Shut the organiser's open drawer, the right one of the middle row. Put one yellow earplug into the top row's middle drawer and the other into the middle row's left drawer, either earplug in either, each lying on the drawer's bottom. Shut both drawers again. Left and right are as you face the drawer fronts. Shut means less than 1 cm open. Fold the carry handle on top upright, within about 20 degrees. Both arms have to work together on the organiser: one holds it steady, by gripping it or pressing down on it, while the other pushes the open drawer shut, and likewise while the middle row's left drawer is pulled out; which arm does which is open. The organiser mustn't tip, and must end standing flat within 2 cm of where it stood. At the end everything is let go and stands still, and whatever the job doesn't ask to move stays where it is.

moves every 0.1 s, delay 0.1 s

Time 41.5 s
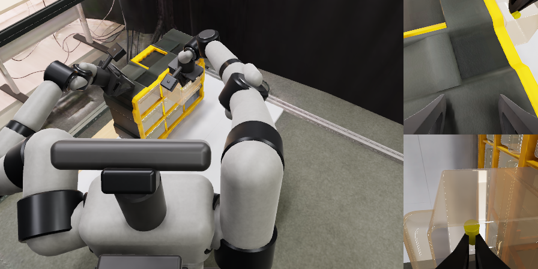C552 R481688452492599512418487556005e516613367 L437670440559564549562502422046e381645335

R495510501 L496516496496499501500
R495504499 L496516495496499501500
R496500500 L496516495496499501500
R498499501 L496516495496500501500
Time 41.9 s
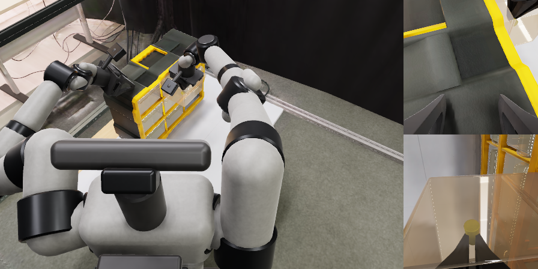C552 R481690452492599512419487557005e515615367 L437670440559564549562502422046e381645335

R498499502 L496516495496500501500
R498499502 L496516496497499501500
R498499501 L496516496497499501500
R498501500 L496516496496499501500
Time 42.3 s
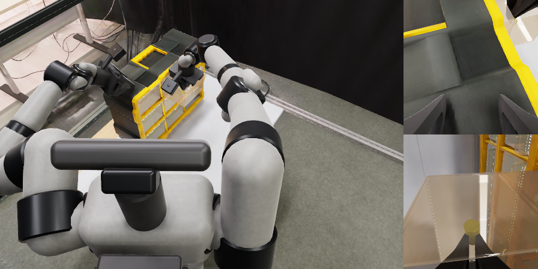C552 R480690452492599512419486557005e515615367 L437670440559564549562502422046e381645335

L496516495496499501500
L496516495496499501500
L496516495496499501500
L496516495496500501500
